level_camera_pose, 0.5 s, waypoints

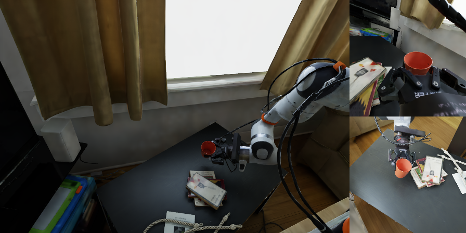R 214 750 684, -91 27 32, 23 -30 93, 71. Camera 872, 4 62 79, 100 -6 0
R553688421409527532523470593071

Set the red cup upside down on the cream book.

R553688421409527532479405523031
